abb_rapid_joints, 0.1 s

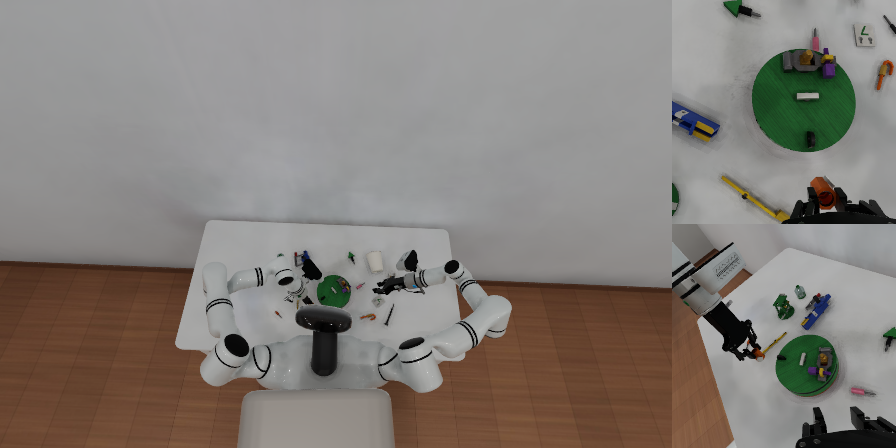R joints 31 59 -139 -73 140 56 -63, 322 -195 190, 9 69 -72, 80 -48 -36, 34. L joints -58 -89 148 88 -73 -61 -16, 279 68 96, -1 -22 -98, -79 -59 15, 22. Camera -149 -22 1473, 50 0 -86, 1 -100 1
T_ROB_R: MoveAbsJ [31.4,59.3,-139.2,-73.4,139.9,56.1,-63.0], vmax, fine, tool0;
T_ROB_R: g_MoveTo 33.6;
T_ROB_L: MoveAbsJ [-58.4,-88.7,148.0,88.3,-73.4,-61.1,-15.6], vmax, fine, tool0;
T_ROB_L: g_MoveTo 21.6;

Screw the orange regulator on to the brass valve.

T_ROB_R: MoveAbsJ [28.5,64.1,-135.0,-67.7,144.4,63.2,-72.4], vmax, fine, tool0;
T_ROB_R: g_MoveTo 35.0;
T_ROB_L: MoveAbsJ [-50.8,-82.4,143.3,91.8,-79.4,-55.5,-8.3], vmax, fine, tool0;
T_ROB_L: g_MoveTo 10.3;
